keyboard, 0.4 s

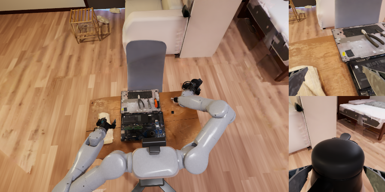R 396 1051 701, 51 42 75, 83 -1 -56, 75. L -294 1120 432, 14 57 81, 98 0 -18, 83. Camera 1285, -2 87 50, 100 2 0

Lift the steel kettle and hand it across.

R> a11 f8 s15 x40
